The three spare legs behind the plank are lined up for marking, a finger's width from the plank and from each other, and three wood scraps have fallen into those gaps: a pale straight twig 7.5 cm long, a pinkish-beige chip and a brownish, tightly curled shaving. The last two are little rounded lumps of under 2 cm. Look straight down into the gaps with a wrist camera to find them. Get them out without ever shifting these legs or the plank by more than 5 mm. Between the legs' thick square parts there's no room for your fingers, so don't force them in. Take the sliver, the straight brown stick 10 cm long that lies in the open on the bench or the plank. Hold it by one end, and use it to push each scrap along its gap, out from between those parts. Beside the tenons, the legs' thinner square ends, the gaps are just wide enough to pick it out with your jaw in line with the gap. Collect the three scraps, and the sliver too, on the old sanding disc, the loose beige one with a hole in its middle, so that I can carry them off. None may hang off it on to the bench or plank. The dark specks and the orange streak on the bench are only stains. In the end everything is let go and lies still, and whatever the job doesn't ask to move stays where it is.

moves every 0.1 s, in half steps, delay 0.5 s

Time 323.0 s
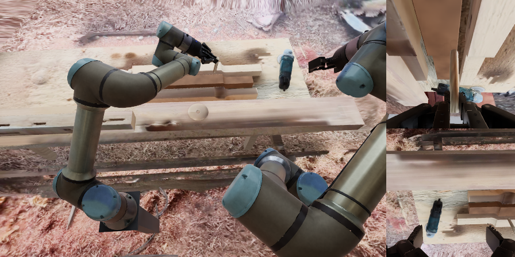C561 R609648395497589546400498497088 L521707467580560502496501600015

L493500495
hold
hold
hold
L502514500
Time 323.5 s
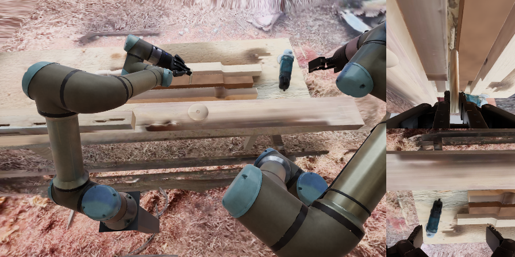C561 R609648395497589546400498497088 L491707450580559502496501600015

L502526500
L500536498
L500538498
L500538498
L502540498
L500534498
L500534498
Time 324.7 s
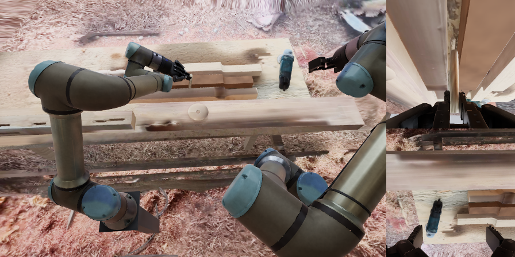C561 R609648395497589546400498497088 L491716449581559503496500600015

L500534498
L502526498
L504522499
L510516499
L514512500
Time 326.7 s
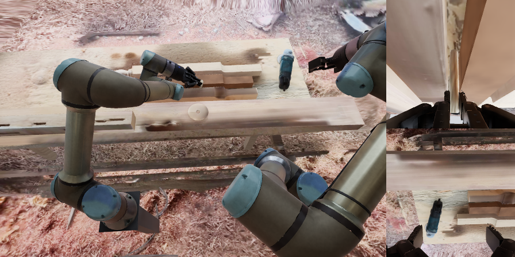C561 R609648395497589546400498497088 L506728450581559503496501600015

L530504500
L534504501
L534504503
L534504503
L534504503
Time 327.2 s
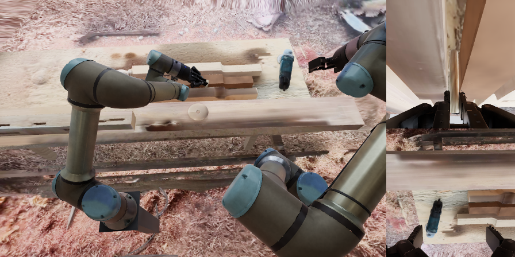C561 R609648395497589546400498497088 L513728450581559502496501600015

L530504500
L530506500
L530504500
L534504503
L534504503
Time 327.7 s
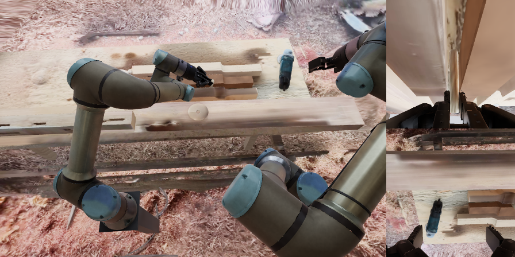C561 R609648395497589546400498497088 L520728450581559502496501600015

L534506503
L530506500
L528504500
L520504501
L518504500
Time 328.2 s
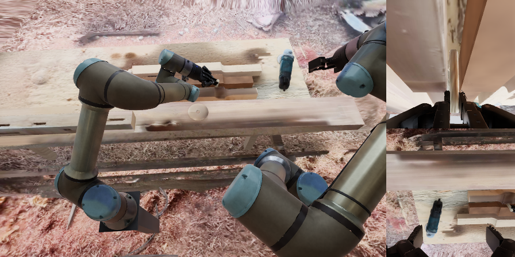C561 R609648395497589546400498497088 L527728451581559502496501600015

L518504500
L520504501
L518504500
L516506500
L516506500
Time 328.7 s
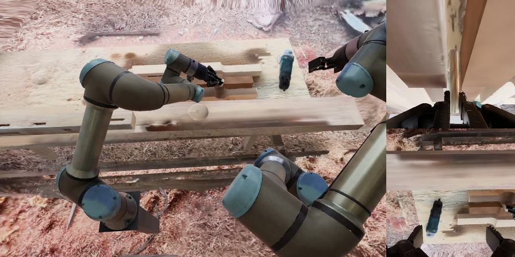C561 R609648395497589546400498497088 L533728451581559502496501600015

L514504502
L512504502
L512504500
L512506500
L510506499
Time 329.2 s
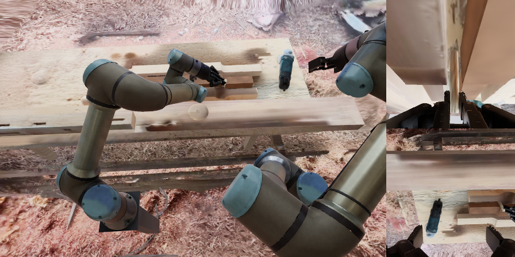C561 R609648395497589546400498497088 L537728451581559502496501600015

L508506501
L508504501
L508504501
L506504499
L506506499
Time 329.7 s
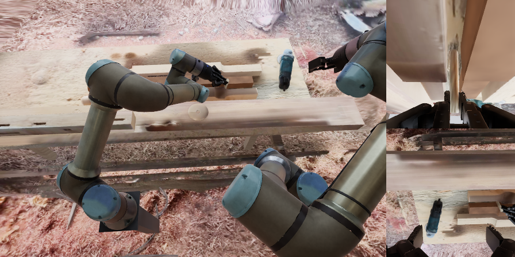C561 R609648395497589546400498497088 L540728451581559503496501600015

L506506499
L506506501
L506506501
L508504501
L508504499
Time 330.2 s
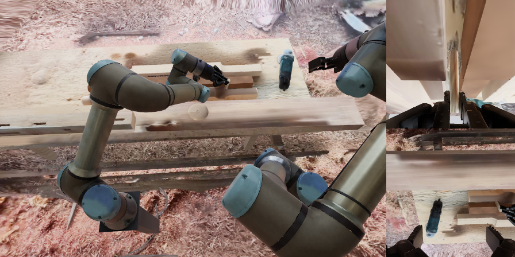C561 R609648395497589546400498497088 L541728451581559503496501600015

L506506499
L506506499
L504506501
L502506500
L500506500
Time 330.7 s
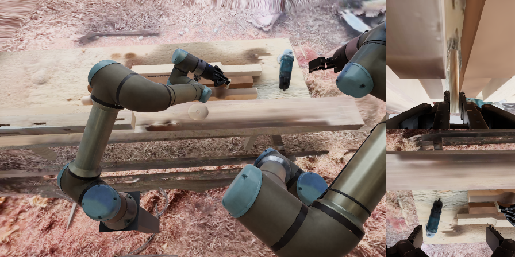C561 R609648395497589546400498497088 L542728451581559503496500600015

L500506500
L500506500
L500504500
hold
hold
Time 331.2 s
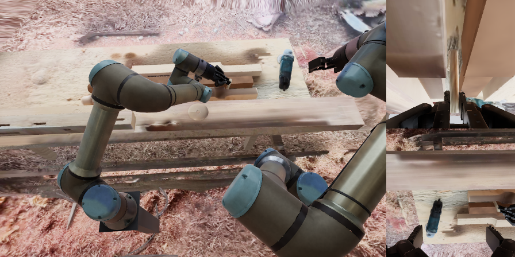C561 R609648395497589546400498497088 L543728451581559503496501600015

hold
L512500500
L524500499
L534500501
L534502501
L534502501
L532502500
L530500500
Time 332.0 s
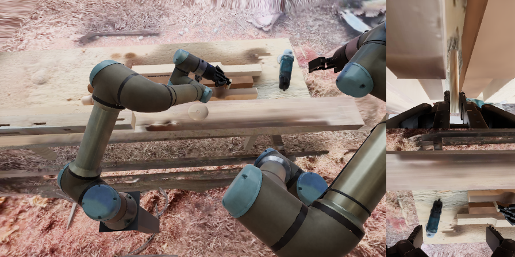C561 R609648395497589546400498497088 L544729451580559503496501600015

L530500500
L530502500
L532502500
L532502500
L532500500
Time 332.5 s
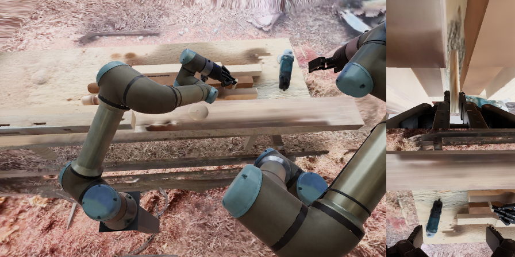C561 R609648395497589546400498497088 L552729452581559503496501600015

L532502500
L530502500
L526502500
L522500499
L510496499
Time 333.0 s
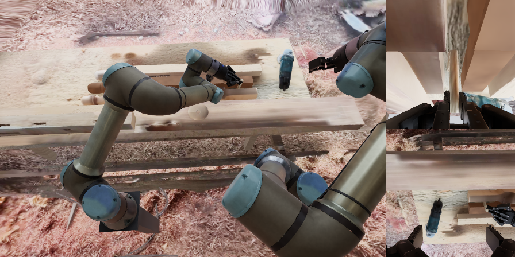C561 R609648395497589546400498497088 L559729452581559503496501600015

L500492500
L494480499
L496468501
L496462499
L498464500
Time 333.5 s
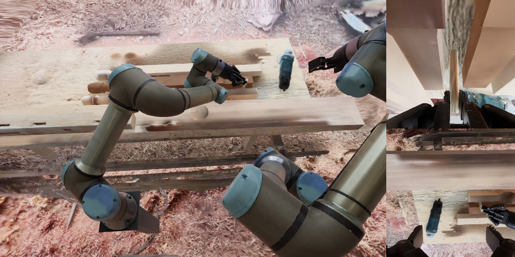C561 R609648395497589546400498497088 L565729452581559503496501600015

L496460501
L496462499
L496460501
L498470500
L498472502
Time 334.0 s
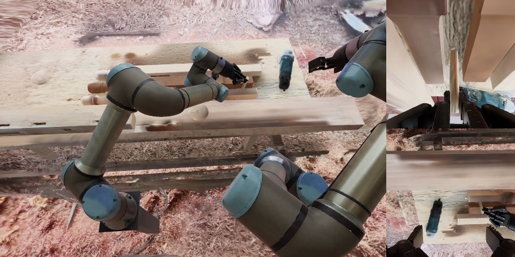C561 R609648395497589546400498497088 L565724452580559502496501600015

L498468500
L498460502
L498460502
L498460502
L496460499
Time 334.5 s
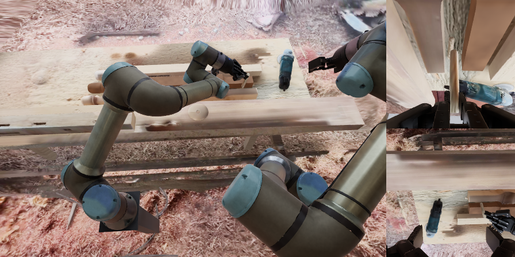C561 R609648395497589546400498497088 L565718452580560502496501600015

L496460499
L498472500
L500484502
L500492502
L498494500
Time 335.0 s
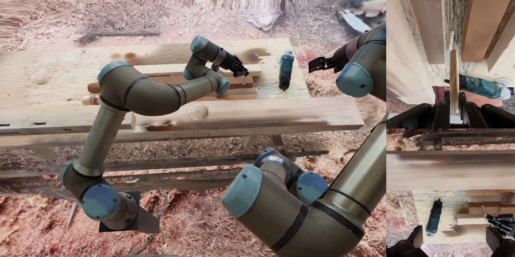C561 R609648395497589546400498497088 L564711452580560502496501600015

L498496500
L498496500
L498496500
L498496500
hold
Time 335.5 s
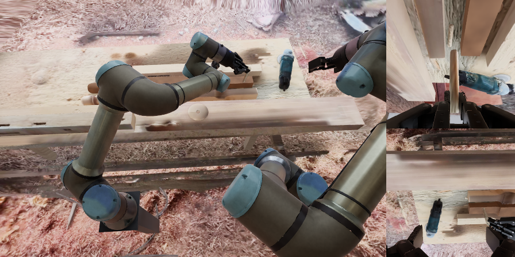C561 R609648395497589546400498497088 L564707452580559503496501600015

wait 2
L487502504
L447502519502500502490
L390504537501502506490
L332506549501502508490
L285506551501502508490
L250504542501502508490
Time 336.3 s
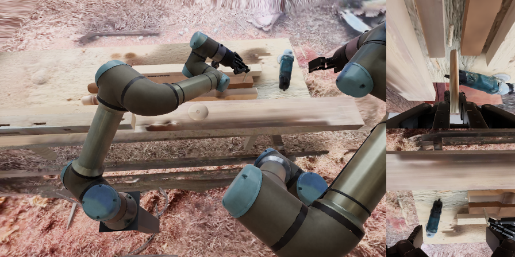C561 R609648395497589546400498497088 L564707452580559502496501600015

L228500525499504506490
L219498504
L224494480
L239490462499498496490
L263486447499498492490
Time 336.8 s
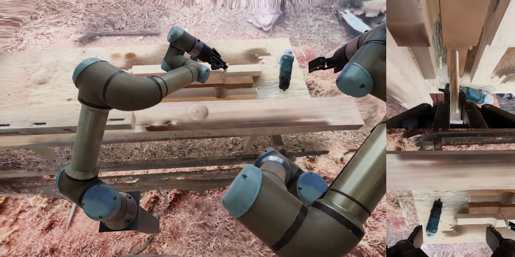C561 R609648395497589546400498497088 L531708461577563502498500600015

L296486440499496490490
L337488441501496492490
L382490451501496492490
L428494468
L470496486
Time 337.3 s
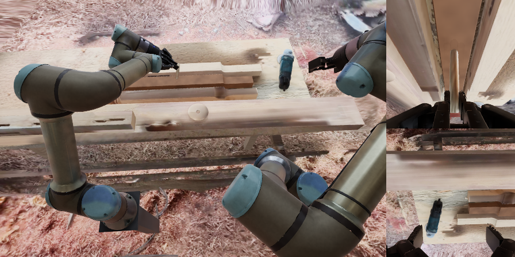C561 R609648395497589546400498497088 L470707458577564500499501600015

L492500497
hold
hold
hold
L500512500
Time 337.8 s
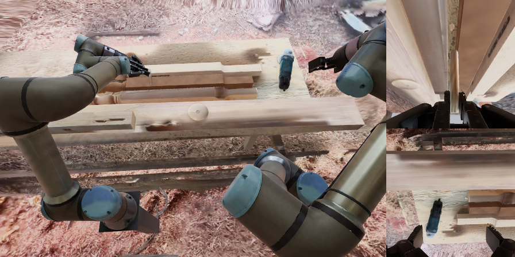C561 R609648395497589546400498497088 L439704448581559503496501600015

L500524500
L500536500
L500538500
L500536500
L500536502
L500536502
L500530502
L500530500
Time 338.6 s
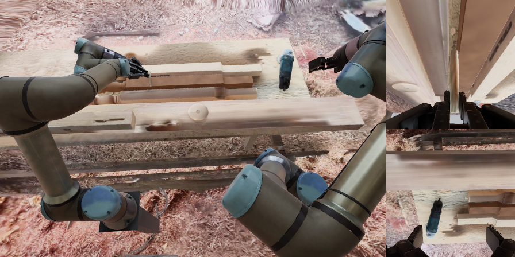C561 R609648395497589546400498497088 L439707447581559503496501600015

L500532500
L500538500
L500536500
L500536500
L500536500
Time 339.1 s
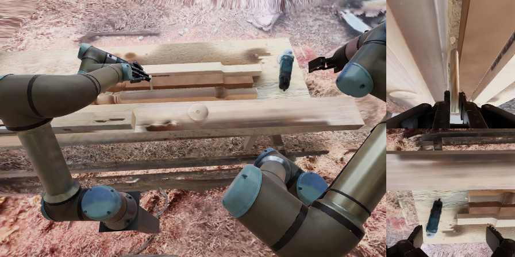C561 R609648395497589546400498497088 L439715447581559503496501600015

L500536500
L500530500
L502524500
L504520501
L510516501
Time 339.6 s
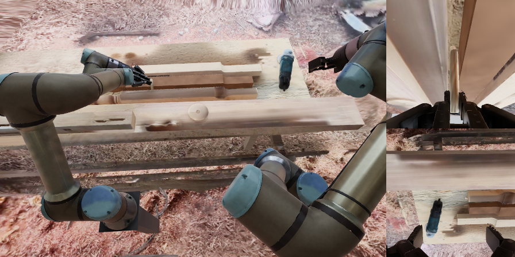C561 R609648395497589546400498497088 L439722447581559503496501600015

L514510500
L524506501
L530504500
L534504501
L534504501
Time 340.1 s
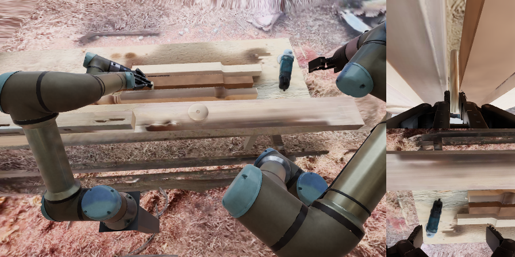C561 R609648395497589546400498497088 L439727447581559503496501600015

L534504503
L534504501
L532504500
L526504500
L526504502
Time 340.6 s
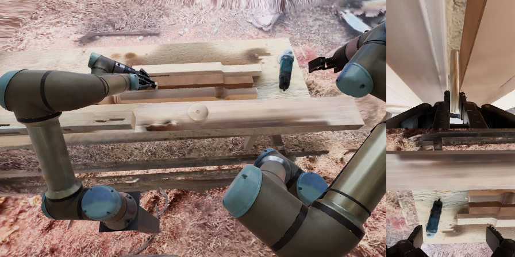C561 R609648395497589546400498497088 L445728447581559503496501600015

L528504502
L534506501
L534506501
L534504501
L532504502
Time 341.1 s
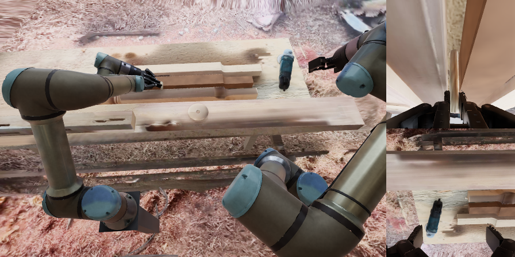C561 R609648395497589546400498497088 L452728448581559503496501600015

L534504501
L526504502
L526502502
L526504502
L534502503
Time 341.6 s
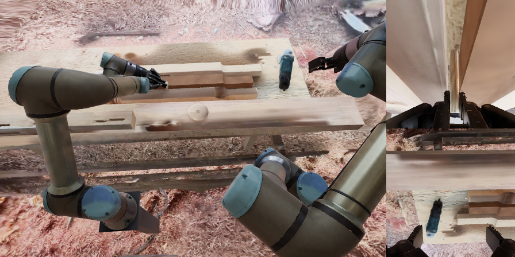C561 R609648395497589546400498497088 L459728448581559503496501600015

L534502503
L534502503
L534502503
L536502503
L528502504
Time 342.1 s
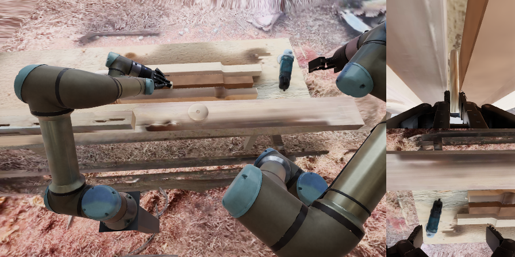C561 R609648395497589546400498497088 L465728448581559502496501600015

L526502504
L528502504
L534502503
L534502503
L534502503
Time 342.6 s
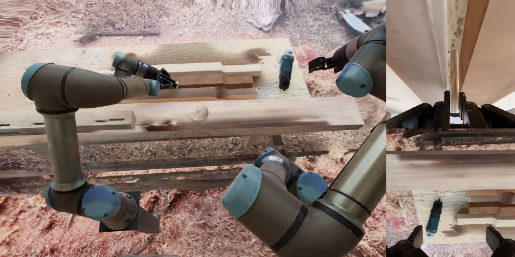C561 R609648395497589546400498497088 L473728448581559502496501600015

L536502503
L536502503
L526500504
L526500504
L528502504
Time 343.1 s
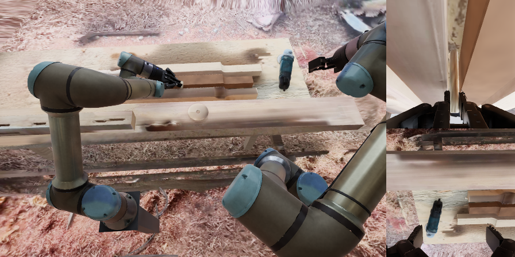C561 R609648395497589546400498497088 L479728449581559502496501600015

L536502503
L534502503
L534502503
L534502503
L536502503
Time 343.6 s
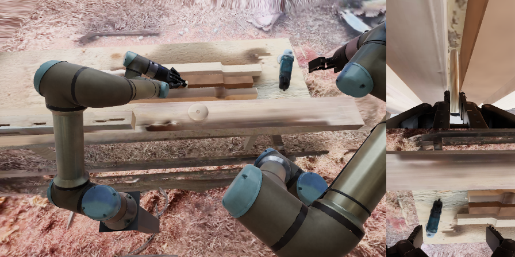C561 R609648395497589546400498497088 L486728449581559502496501600015

L526500502
L526502502
L528502502
L536502503
L536502503
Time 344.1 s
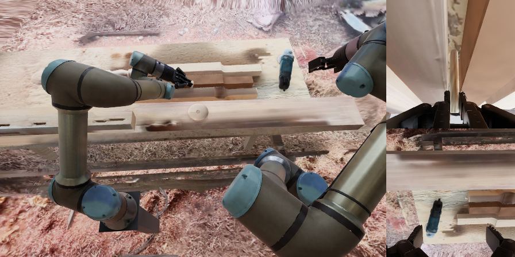C561 R609648395497589546400498497088 L493728449581559502496501600015

L534500505
L534502503
L534502503
L528502502
L528500504
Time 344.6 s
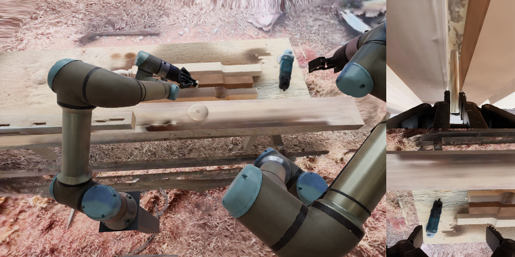C561 R609648395497589546400498497088 L500728449581559502496501600015

L528500504
L534502503
L534502503
L536502503
L536502503
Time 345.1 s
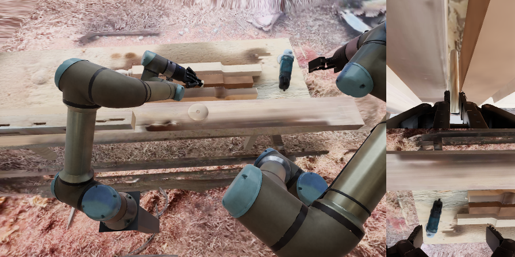C561 R609648395497589546400498497088 L506728450581559502496501600015

L536502503
L526502502
L526500502
L528502502
L536502503
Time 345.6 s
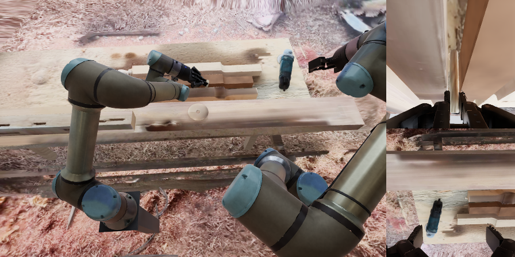C561 R609648395497589546400498497088 L514728450581559502496501600015

L534502503
L534500503
L534500503
L536502503
L528502502
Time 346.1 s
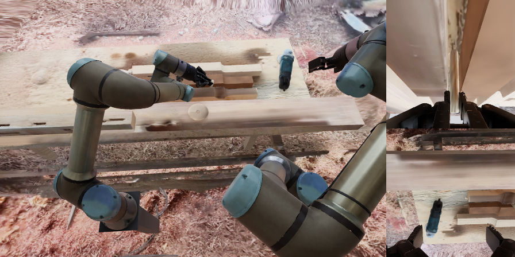C561 R609648395497589546400498497088 L520728450581559502496501600015

L528502502
L528502502
L534502503
L534502503
L536502503
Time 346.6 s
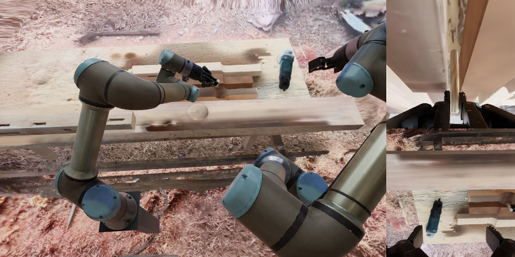C561 R609648395497589546400498497088 L527728451581559502496501600015

L536502501
L536502501
L526500502
L526500502
L528502502
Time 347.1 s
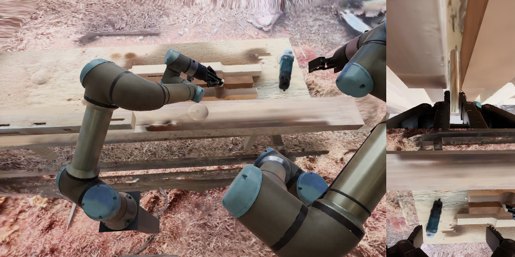C561 R609648395497589546400498497088 L534729451581559502496501600015

L536504501
L536502503
L534502503
L534502503
L534504501
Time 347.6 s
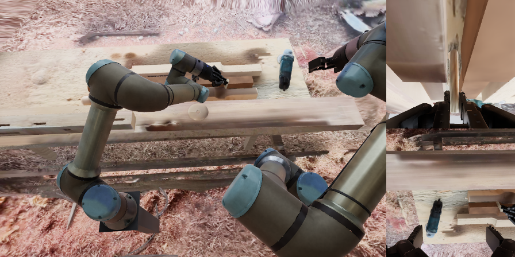C561 R609648395497589546400498497088 L540728451581559502496501600015

L528504500
L522504501
L518504500
L512498500
L502494498
